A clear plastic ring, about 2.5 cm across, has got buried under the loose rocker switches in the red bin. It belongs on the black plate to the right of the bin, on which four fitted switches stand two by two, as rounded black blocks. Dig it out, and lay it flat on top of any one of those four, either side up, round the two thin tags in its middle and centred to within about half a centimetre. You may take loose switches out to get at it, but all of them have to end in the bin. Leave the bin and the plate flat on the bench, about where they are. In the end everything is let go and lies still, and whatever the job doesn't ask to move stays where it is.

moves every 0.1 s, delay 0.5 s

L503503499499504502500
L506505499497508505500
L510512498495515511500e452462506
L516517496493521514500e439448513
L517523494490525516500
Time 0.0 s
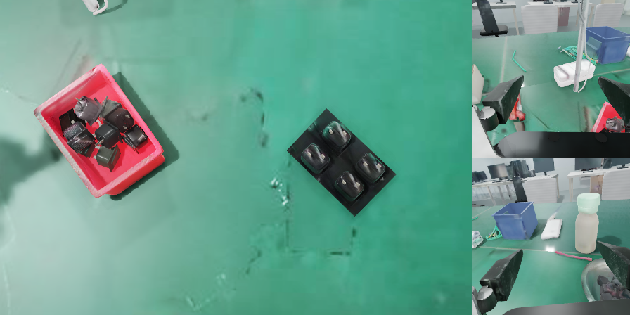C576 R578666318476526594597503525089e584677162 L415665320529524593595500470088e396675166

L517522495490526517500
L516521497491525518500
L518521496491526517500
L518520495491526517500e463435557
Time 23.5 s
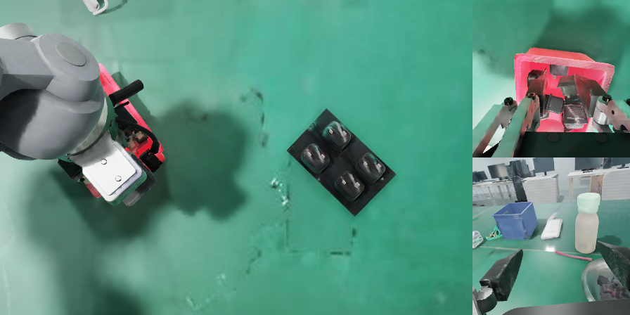C576 R578666318476526594597503525089e584677162 L457707298503600506426506433035e407558270

L488502514497480496490
L484503519496474496490
L481504521495472495485
L482503522495472495490
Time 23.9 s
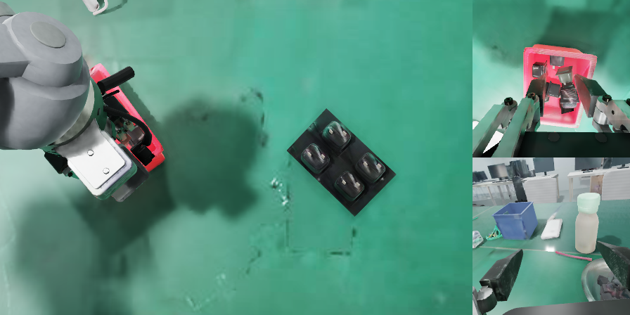C576 R578666318476526594597503525089e584677162 L457696297504600506427507432035e404553262

L481504521495471496487
L482503522496472495491
L485503517497478496492e484514499
L488502514498484497500
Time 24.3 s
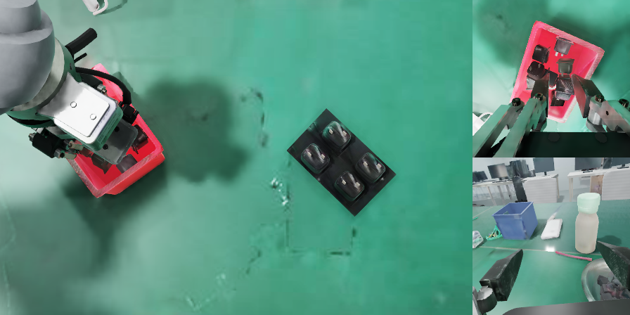C576 R578666318476526594597503525089e584677162 L452696302508600502452506413026e397557261

L496501507499492498500
L499500503
hold
hold
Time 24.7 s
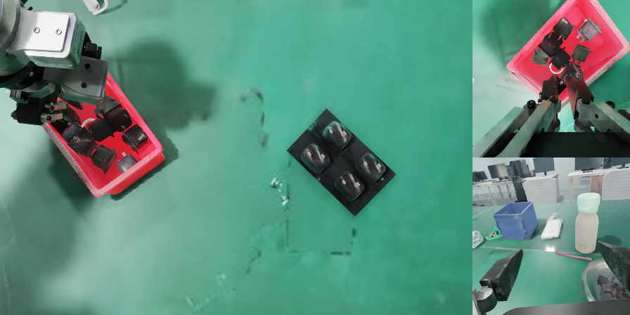C576 R578666318476526594597503525089e584677162 L446698310514599500490501401012e390563262

hold
hold
L502501500497491502500
L502501501495483505500
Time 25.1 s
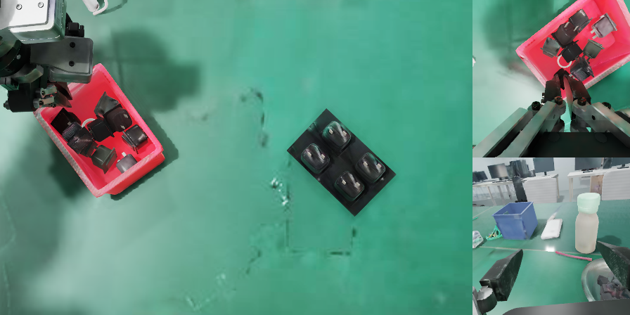C576 R578666318476526594597503525089e584677162 L444698313516599500500500400008e388565262

L503501505494477508500
L503502506493472509500e536490521
L504502506494475508500e548482520
L498502507496479508500
L496503505498489505500
L495505504500498502500e528490505
L498511500e528492506
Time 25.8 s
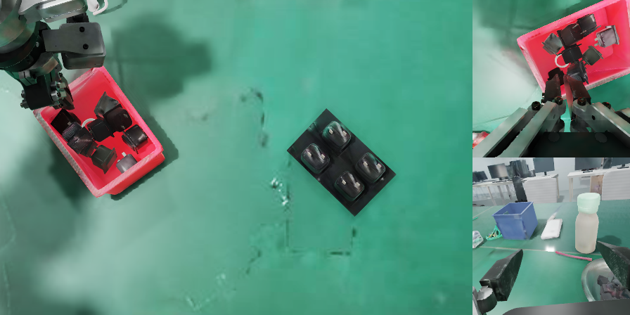C576 R578666318476526594597503525089e584677162 L445699312509600495530493405008e394565266

L496514499
L497517498
L500518497e517504510
L501518497e519503510
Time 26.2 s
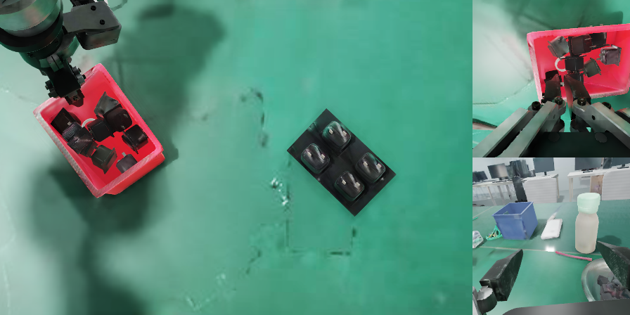C576 R578666318476526594597503525089e584677162 L447700314503600491552491415008e409560272

L497517498
L498515499
L500513499
L501509500
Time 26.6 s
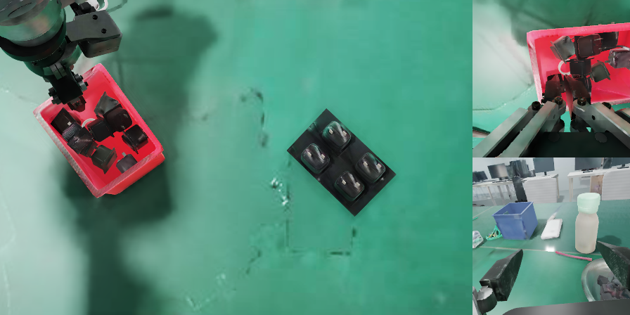C576 R578666318476526594597503525089e584677162 L446706314503600491552491415008e415559275

L501506500
L500503501
hold
Le505499501
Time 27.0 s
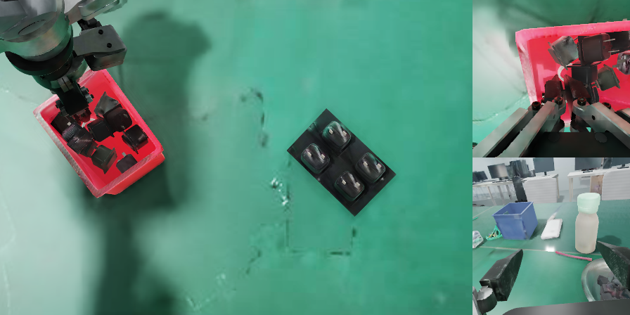C576 R578666318476526594597503525089e584677162 L446713313502600491552491415008e419562278

Le505499501
hold
hold
hold
